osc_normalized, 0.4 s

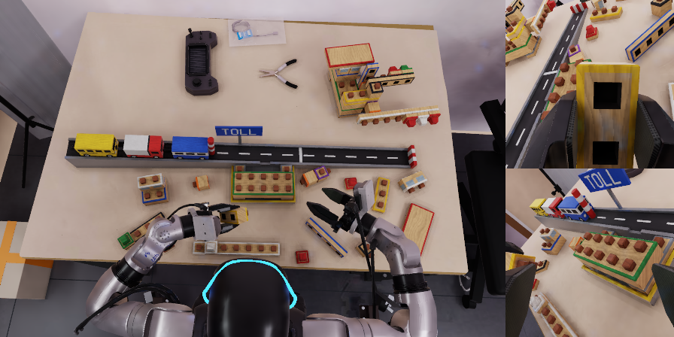R 286 -144 164, 52 83 -19, 60 -51 -62, 81. L 239 44 149, 34 -89 -31, -89 -20 -42, 31. Camera 49 -6 985, 34 2 -94, 6 -100 0

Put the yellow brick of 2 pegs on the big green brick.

[-0.093, 0.168, 0.023, 0.273, 0.120, 0.336, -0.99, -0.076, -0.173, 0.170, -0.344, -0.230, -0.045, 1.00]
